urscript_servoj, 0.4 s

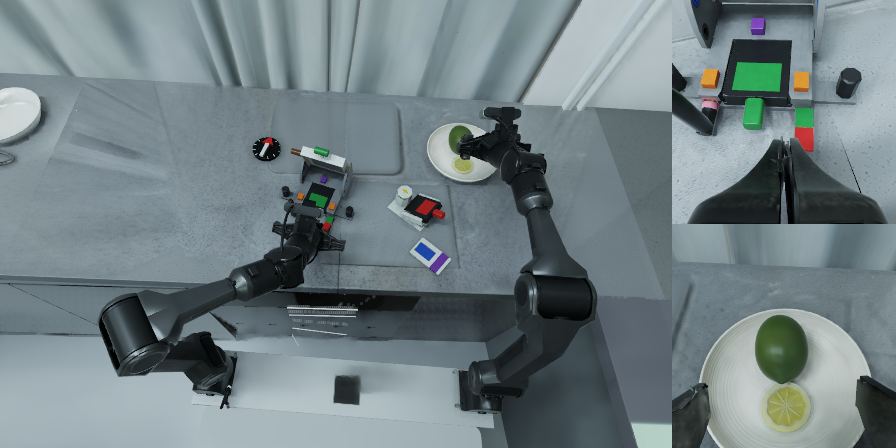R joints 1 100 -86 8 28 -10, 511 -281 152, 79 6 -61, 8 -100 1, 80. L joints -52 77 -47 55 37 -78, 296 93 85, 73 -15 -67, -21 -98 -1, 0. Camera -115 28 873, 47 2 -88, 6 -100 1
servoj([0.0207, 1.7411, -1.4944, 0.1396, 0.4909, -0.1720]) # right
rq_move(49) # right
servoj([-0.9054, 1.3388, -0.8286, 0.9584, 0.6419, -1.3629]) # left
rq_move(255) # left

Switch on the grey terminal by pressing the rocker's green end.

rq_move(46) # right
servoj([-0.9276, 1.3200, -0.8577, 0.9468, 0.6479, -1.3380]) # left
